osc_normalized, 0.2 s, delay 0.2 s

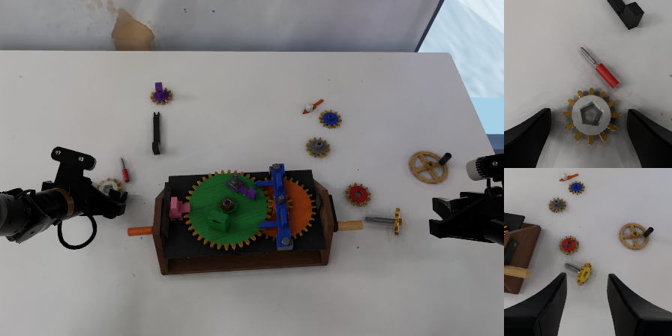R 239 -315 197, 65 13 -75, 20 -98 0, 39. L 357 289 12, 59 -20 -78, -32 -95 0, 76. Camera 2 4 683, 52 -3 -85, -2 -100 2

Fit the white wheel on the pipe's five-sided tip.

[0.000, 0.000, 0.000, 0.000, 0.000, 0.000, 0.21, -0.003, -0.001, -0.004, -0.008, 0.000, 0.003, 0.09]
